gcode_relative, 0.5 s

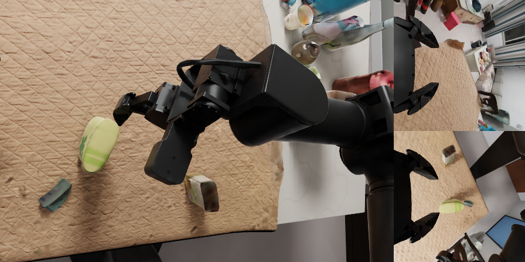R 285 64 278, -30 17 -94, 45 89 2, 99. L 477 389 159, 77 -26 -59, -37 -92 -8, 105. Camera 304 187 851, -2 -38 -93, 1 -93 38

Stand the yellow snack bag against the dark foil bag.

T1 G91 G1 X2.4 Y34.8 Z-5.1 A0.1 B2.4 C1.9 S99.6
